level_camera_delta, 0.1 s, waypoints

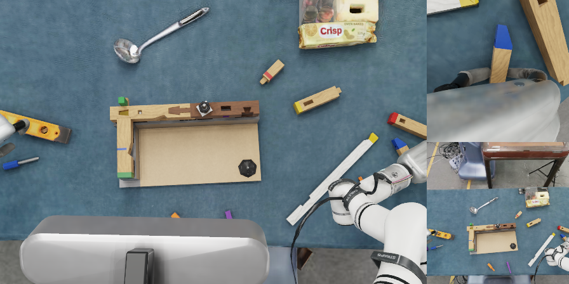R 488 1120 124, 9 99 6, 82 -10 56, 23, tips 4 99 116, -9 120 146, -17 78 93, -35 75 87, -51 83 81. L -408 922 149, 28 96 0, 65 -19 74, 25, tips -2 90 118, 19 115 149, 18 81 75, 34 84 73, 51 87 68. Camera 1136, 0 99 15, 100 0 0

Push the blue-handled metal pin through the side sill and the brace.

R499478503502500499477t500500500m500500500r500500500l500500500 L500500500500500499506t500500499i500499500m500500500r500500500l500500500
